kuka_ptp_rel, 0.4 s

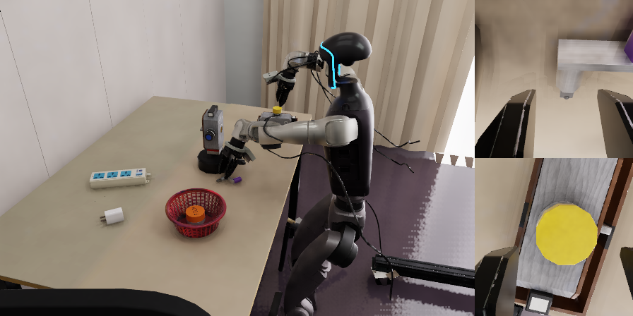R joints -81 -85 67 19 38 65 66, 297 -310 140, 23 12 -97, 45 -89 0, 53. L joints -89 19 -93 32 22 24 -77, 366 95 28, 28 41 -87, -80 60 2, 33. Camera -97 1120 756, 32 -80 -51, -93 -37 0

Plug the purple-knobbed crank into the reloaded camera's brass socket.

R: GRIP(54.1)
L: PTP_REL {A1 -0.44, A2 -1.05, A3 -3.53, A4 2.67, A5 -3.75, A6 -0.68, A7 3.26}
L: GRIP(32.1)
